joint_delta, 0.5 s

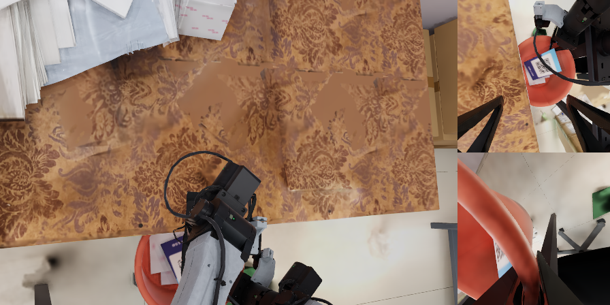R joints -50 93 7 -8 -17 -17, 96 -206 -89, 18 25 -95, -52 -80 -31, 17. L joints -39 104 74 -58 21 58, 220 -92 81, -20 -31 -93, -97 17 15, 98. Camera 299 195 856, 9 -41 -91, -5 -91 41

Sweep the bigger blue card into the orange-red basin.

R328596637412523304483 L543442497500471445501
